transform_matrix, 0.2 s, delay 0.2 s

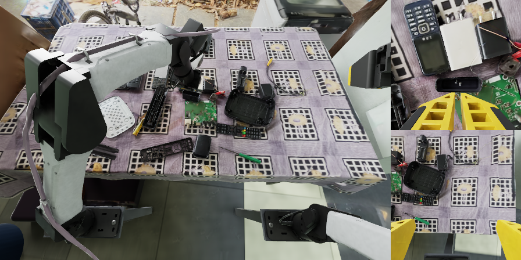R 275 -358 308, 46 0 -89, 0 -100 0, 94. L 447 20 73, 30 -13 -94, -32 -95 3, 5. Camera 54 -5 542, 42 0 -91, 2 -100 0
right matrix: 0.889 -0.004 0.457 0.275 -0.005 -1.000 0.001 -0.358 0.457 -0.003 -0.889 0.308; gripper: 0.094
left matrix: 0.899 -0.317 0.303 0.447 -0.291 -0.948 -0.130 0.020 0.328 0.029 -0.944 0.073; gripper: 0.005

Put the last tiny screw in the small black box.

right matrix: 0.889 -0.003 0.458 0.276 -0.004 -1.000 0.001 -0.358 0.458 -0.003 -0.889 0.309
left matrix: 0.903 -0.316 0.290 0.448 -0.302 -0.949 -0.092 0.017 0.304 -0.004 -0.953 0.047; gripper: 0.000
